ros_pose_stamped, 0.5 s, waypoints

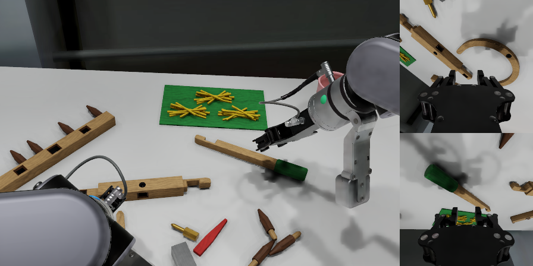R 576 -127 71, 39 33 -86, -43 89 15, 29. L 422 138 81, 59 9 -80, -64 65 -40, 35. Camera 89 35 577, 71 -6 -71, -3 -100 5
right_pose: {position: {x: 0.5760, y: -0.1269, z: 0.0710}, orientation: {x: -0.194, y: 0.945, z: 0.126, w: 0.232}}
right_gripper: {position: 0.0288}
left_pose: {position: {x: 0.4216, y: 0.1375, z: 0.0812}, orientation: {x: -0.408, y: 0.857, z: -0.093, w: 0.301}}
left_gripper: {position: 0.0345}

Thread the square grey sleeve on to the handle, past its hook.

right_pose: {position: {x: 0.5838, y: -0.1251, z: 0.0581}, orientation: {x: -0.467, y: 0.863, z: 0.084, w: 0.171}}
right_gripper: {position: 0.0279}
left_pose: {position: {x: 0.3965, y: 0.1243, z: 0.0716}, orientation: {x: -0.242, y: 0.940, z: 0.007, w: 0.242}}
left_gripper: {position: 0.0329}
